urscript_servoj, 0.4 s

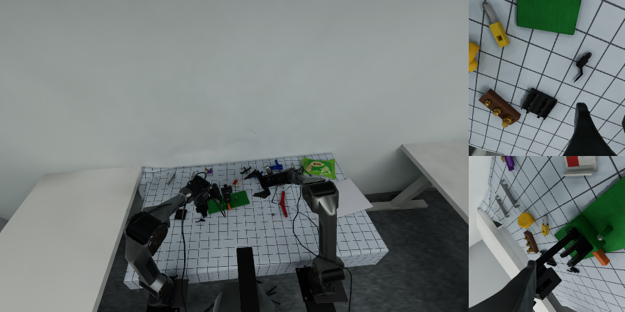R joints 7 127 -75 74 54 -9, 421 -83 129, 16 79 -59, -56 -43 -71, 100. L joints -29 101 -68 12 62 36, 302 171 154, 5 16 -99, -94 -31 -10, 32. Camera -113 7 984, 66 -1 -75, -5 -100 -3
servoj([0.1234, 2.2189, -1.3107, 1.2963, 0.9386, -0.1654]) # right
rq_move(0) # right
servoj([-0.5102, 1.7670, -1.1831, 0.2033, 1.0760, 0.6247]) # left
rq_move(174) # left

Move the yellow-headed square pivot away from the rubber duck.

servoj([-0.3777, 1.9680, -1.4230, 0.0799, 1.0936, 0.6103]) # left
rq_move(173) # left
